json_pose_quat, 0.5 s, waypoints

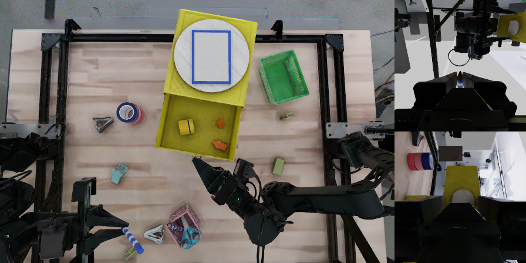R -30 -4 181, 67 74 -1, 0 1 100, 55. L -156 147 253, -1 -100 0, 100 -1 -1, 9. Camera 1 3 699, 8 -2 -100, 0 -100 2
{"right": {"position": [-0.030, -0.004, 0.181], "rotation": [0.257, 0.254, 0.662, 0.656], "gripper": 0.055}, "left": {"position": [-0.156, 0.147, 0.253], "rotation": [0.496, 0.497, 0.501, -0.506], "gripper": 0.009}}

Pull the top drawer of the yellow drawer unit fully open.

{"right": {"position": [-0.027, 0.000, 0.182], "rotation": [0.256, 0.255, 0.662, 0.657], "gripper": 0.020}, "left": {"gripper": 0.000}}
